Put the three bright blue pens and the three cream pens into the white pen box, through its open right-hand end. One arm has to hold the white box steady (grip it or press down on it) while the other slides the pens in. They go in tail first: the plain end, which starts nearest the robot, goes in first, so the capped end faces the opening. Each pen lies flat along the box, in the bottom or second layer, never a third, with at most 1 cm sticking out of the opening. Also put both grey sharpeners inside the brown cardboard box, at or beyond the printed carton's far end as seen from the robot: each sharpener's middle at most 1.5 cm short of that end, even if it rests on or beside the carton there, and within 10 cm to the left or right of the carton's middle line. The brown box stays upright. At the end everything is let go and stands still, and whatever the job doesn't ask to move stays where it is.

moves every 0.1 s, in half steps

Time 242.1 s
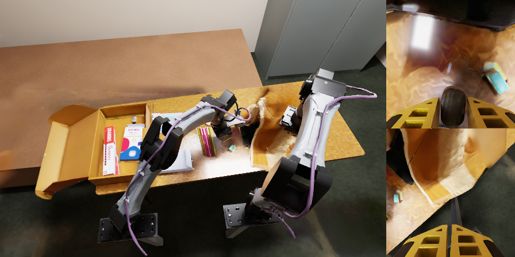C558 R579658344509599513582500443000 L530705370533594506533494406021

L436410533508470492500
L436426527507472494500
L432428528507472494500
L426428525505470495500
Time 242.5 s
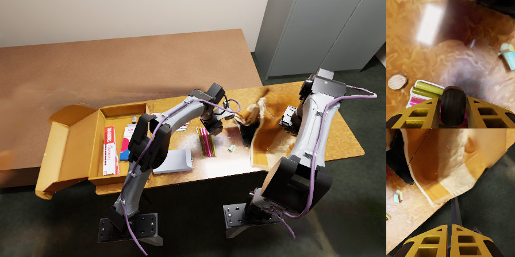C558 R579658344509599513582500443000 L519699374532594510546494411021

L431430522505472495500
L425436523505470497500
L418444519503470497500
L411452516502468500500
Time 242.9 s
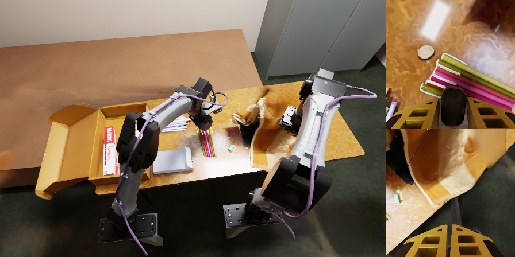C558 R579658344509599513582500443000 L507695377529595514558494419021

L431456514504474499500
L431458514504472499500
L427460513504472499500
L415462515504468499500
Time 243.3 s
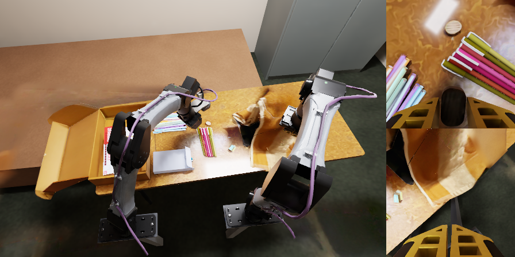C558 R579658344509599513582500443000 L495695379526595516569493428021

L430460516505474497500
L426458519506472499500
L428460518506472499500
L418462519504470499500
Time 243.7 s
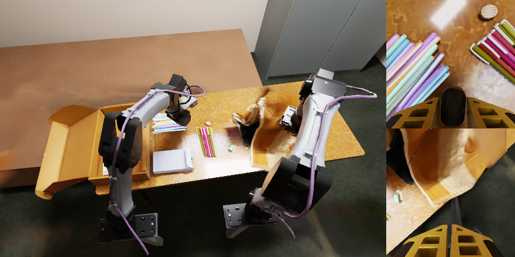C558 R579658344509599513582500443000 L483694382522596518578493438021

L429462514504474499500
L427462513504474501500
L424464509504472501500
L414464509502470502500
